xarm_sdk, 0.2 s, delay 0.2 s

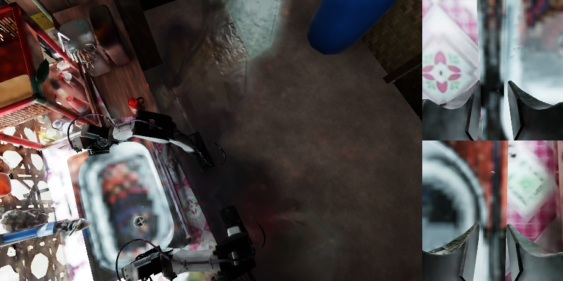R 463 -419 66, 82 -6 -58, -3 -100 6, 36. L 382 152 84, 62 2 -78, -3 -100 -5, 33. Camera 35 6 1054, -11 -22 -97, -90 43 0
right.set_servo_cartesian([463.4, -419.4, 66.4, 173.7, -54.6, 3.6])
right.set_gripper_position(347)
left.set_servo_cartesian([382.4, 152.5, 83.6, -176.1, -38.5, -4.2])
left.set_gripper_position(319)

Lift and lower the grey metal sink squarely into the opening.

right.set_servo_cartesian([457.0, -418.8, 41.4, 174.7, -52.6, 1.9])
right.set_gripper_position(0)
left.set_servo_cartesian([380.1, 155.9, 64.9, -177.4, -37.7, -3.4])
left.set_gripper_position(0)
